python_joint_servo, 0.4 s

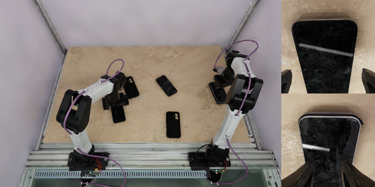R joints -18 127 104 -68 0 -29, 407 -431 43, -1 0 -100, 20 -98 0, 33. L joints -25 103 68 -55 0 -38, 283 177 33, -2 1 -100, 23 -97 -1, 87. Camera -157 28 950, 50 1 -87, 0 -100 -1
right.servo_j([-0.306, 2.213, 1.822, -1.187, -0.002, -0.509])
right.gripper.move(0.033)
left.servo_j([-0.434, 1.800, 1.181, -0.967, 0.004, -0.655])
left.gripper.move(0.087)

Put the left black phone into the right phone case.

right.servo_j([-0.306, 2.219, 1.766, -1.118, -0.004, -0.508])
right.gripper.move(0.032)
left.servo_j([-0.426, 1.842, 1.150, -0.897, 0.005, -0.656])
left.gripper.move(0.088)
